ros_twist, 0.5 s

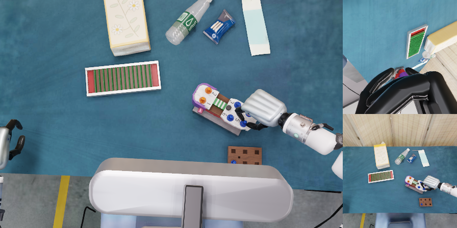R 381 -214 122, -44 40 -80, 68 73 0, 12, tips -20 105 107, -41 117 136, -43 79 92, -54 79 74, -68 84 61. L 320 420 187, 42 -61 -67, 88 9 47, 17, tips 28 97 114, 53 115 133, 49 78 87, 63 78 74, 72 83 55. Camera 209 1 1117, 19 1 -98, 3 -100 0

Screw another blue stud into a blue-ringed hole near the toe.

right_twist: {linear: {x: 0.001, y: 0.000, z: -0.008}, angular: {x: 0.00, y: 0.00, z: 0.00}}
right_gripper: {position: 0.000}
right_thumb: {thumb_x: 0.000, thumb_y: 0.000, thumb_z: 0.000}
right_index: {index_x: 0.000, index_y: 0.000, index_z: 0.000}
right_middle: {middle_x: 0.000, middle_y: 0.000, middle_z: 0.000}
right_ring: {ring_x: 0.000, ring_y: 0.000, ring_z: 0.000}
right_little: {little_x: 0.000, little_y: 0.000, little_z: 0.000}
left_twist: {linear: {x: 0.000, y: 0.000, z: 0.000}, angular: {x: 0.00, y: 0.00, z: 0.00}}
left_gripper: {position: 0.018}
left_thumb: {thumb_x: 0.000, thumb_y: 0.000, thumb_z: 0.000}
left_index: {index_x: 0.000, index_y: 0.000, index_z: 0.000}
left_middle: {middle_x: 0.000, middle_y: 0.000, middle_z: 0.000}
left_ring: {ring_x: 0.000, ring_y: 0.000, ring_z: 0.000}
left_little: {little_x: 0.000, little_y: 0.000, little_z: 0.000}
